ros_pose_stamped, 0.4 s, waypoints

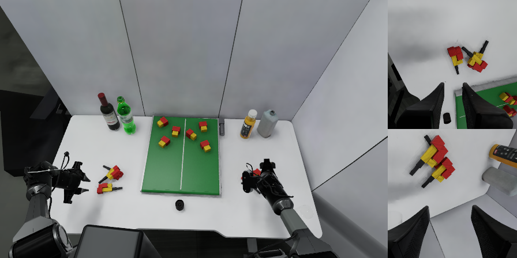R 298 -340 170, 52 -29 -81, 85 10 51, 59. L 227 361 164, 23 -21 -95, 97 -7 25, 27. Camera -88 -39 1027, 57 0 -82, 4 -100 3
right_pose: {position: {x: 0.2976, y: -0.3400, z: 0.1704}, orientation: {x: 0.666, y: 0.678, z: 0.083, w: 0.299}}
right_gripper: {position: 0.0593}
left_pose: {position: {x: 0.2270, y: 0.3612, z: 0.1643}, orientation: {x: 0.731, y: 0.665, z: 0.014, w: 0.155}}
left_gripper: {position: 0.0272}

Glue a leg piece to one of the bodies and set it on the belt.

right_pose: {position: {x: 0.3888, y: -0.2194, z: 0.1533}, orientation: {x: 0.767, y: 0.523, z: 0.342, w: 0.146}}
right_gripper: {position: 0.0583}
left_pose: {position: {x: 0.2910, y: 0.3750, z: 0.1004}, orientation: {x: 0.444, y: 0.844, z: -0.204, w: 0.222}}
left_gripper: {position: 0.0266}
